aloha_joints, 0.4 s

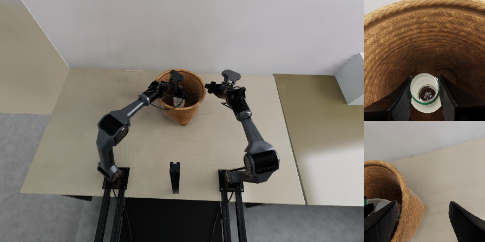R joints 18 83 -71 -2 40 29, 386 -198 294, 69 16 -70, -11 -94 -32, 66. L joints -36 109 -92 1 34 3, 435 -15 211, 57 -41 -72, -59 -81 0, 33. Camera -197 -28 1050, 47 0 -89, 3 -100 2
[-0.626, 1.900, -1.612, 0.014, 0.597, 0.054, 0.33, 0.309, 1.440, -1.248, -0.036, 0.704, 0.507, 0.66]

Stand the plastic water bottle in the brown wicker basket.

[-0.626, 1.898, -1.618, 0.010, 0.610, 0.055, 0.70, 0.309, 1.440, -1.248, -0.036, 0.704, 0.507, 0.66]
